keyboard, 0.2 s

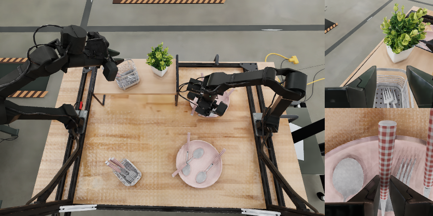R 196 876 365, 1 100 0, -84 1 55, 9. L -178 586 453, 70 55 45, 55 -1 -84, 33. Camera 910, -2 92 38, 100 2 0

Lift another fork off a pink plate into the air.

R> a1 r8 x9 L> a3 r9 s1
